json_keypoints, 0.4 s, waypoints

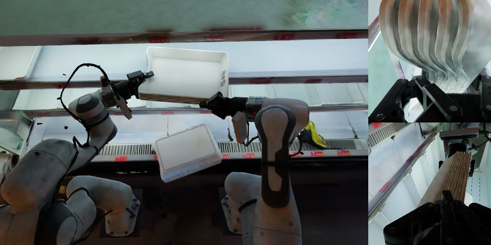R 282 -99 519, 35 86 -37, 20 31 93, 0. L 432 101 494, 44 -90 3, 2 -2 -100, 66. Camera -149 -26 1181, 47 0 -88, -2 -100 -1
{"right": {"points": [240.6, -203.1, 563.4, 280.1, -102.6, 510.0, 284.1, -96.2, 528.9]}, "left": {"points": [379.4, 208.7, 491.0, 433.0, 100.0, 451.5, 431.7, 102.0, 537.2]}}

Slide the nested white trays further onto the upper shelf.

{"right": {"points": [356.5, -227.2, 563.4, 399.7, -127.0, 512.5, 402.5, -120.6, 531.2]}, "left": {"points": [357.8, 210.6, 502.6, 431.3, 113.6, 477.7, 428.8, 116.6, 541.9]}}
